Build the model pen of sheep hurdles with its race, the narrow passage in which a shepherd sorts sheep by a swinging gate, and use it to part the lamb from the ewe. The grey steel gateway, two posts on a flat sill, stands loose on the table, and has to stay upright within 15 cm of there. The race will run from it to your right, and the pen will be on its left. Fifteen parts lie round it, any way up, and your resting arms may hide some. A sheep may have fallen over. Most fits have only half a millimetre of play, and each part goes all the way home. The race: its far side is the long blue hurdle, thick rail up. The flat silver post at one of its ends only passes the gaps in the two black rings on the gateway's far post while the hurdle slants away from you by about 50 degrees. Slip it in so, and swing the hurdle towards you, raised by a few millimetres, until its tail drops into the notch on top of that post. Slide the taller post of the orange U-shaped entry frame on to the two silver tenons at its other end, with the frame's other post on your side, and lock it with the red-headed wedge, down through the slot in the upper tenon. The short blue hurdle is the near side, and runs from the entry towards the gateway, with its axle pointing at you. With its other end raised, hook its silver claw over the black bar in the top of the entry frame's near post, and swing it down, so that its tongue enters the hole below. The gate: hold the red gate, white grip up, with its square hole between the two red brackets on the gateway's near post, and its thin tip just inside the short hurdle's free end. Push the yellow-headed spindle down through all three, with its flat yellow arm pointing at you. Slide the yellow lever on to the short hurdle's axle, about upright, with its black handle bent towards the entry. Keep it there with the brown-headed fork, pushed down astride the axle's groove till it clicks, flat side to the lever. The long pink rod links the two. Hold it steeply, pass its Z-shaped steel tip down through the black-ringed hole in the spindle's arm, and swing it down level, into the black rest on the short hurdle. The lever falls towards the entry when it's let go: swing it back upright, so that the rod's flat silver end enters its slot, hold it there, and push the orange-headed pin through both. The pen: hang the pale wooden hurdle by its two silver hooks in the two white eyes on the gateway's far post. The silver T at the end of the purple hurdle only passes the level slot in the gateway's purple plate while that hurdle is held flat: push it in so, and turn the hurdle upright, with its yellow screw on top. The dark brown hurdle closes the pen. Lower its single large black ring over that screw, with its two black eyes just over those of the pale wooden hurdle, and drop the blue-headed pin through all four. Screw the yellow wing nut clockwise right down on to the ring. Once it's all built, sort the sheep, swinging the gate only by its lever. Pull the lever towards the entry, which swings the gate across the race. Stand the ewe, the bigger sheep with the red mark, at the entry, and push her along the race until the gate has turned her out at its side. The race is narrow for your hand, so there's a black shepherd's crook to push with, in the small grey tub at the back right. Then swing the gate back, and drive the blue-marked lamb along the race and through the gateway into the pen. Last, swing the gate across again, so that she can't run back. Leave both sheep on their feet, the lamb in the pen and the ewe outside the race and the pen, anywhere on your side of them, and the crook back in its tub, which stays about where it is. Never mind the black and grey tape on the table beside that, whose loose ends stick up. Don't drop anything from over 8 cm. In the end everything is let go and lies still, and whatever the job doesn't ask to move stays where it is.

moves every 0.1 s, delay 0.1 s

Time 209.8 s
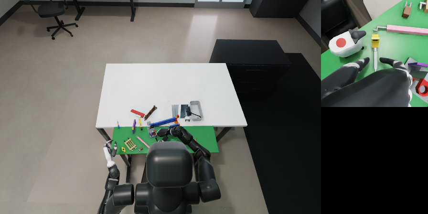C556 R494803374468585457419499559020e571773337 L415769361549480585417460538015e415792254

R499505498
R498505498
R498506498
R499506498499499501500e502498501
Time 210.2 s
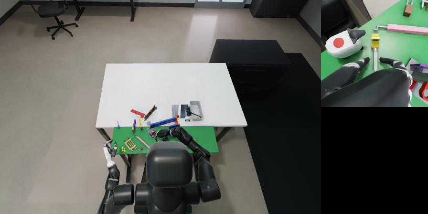C556 R493805373468585457419499559020e571774337 L415769361549480585417460538015e415792254

R499506498e503497502
R500506498
R500503500
R500502500
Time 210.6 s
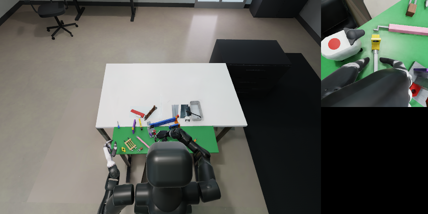C556 R493809372468584456419499558020e571774336 L415769361549480585417460538015e415792254

R500503500
R500503500
R500503500
R500500500
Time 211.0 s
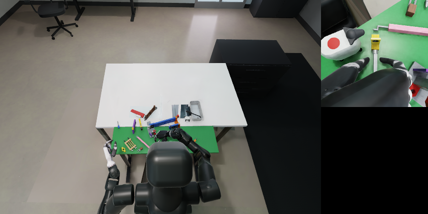C556 R492809372467584456418498558020e571774336 L415769361549480585417460538015e415792254

R500500500500500500500
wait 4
R500501500500500500481
R500500500500500500481
hold
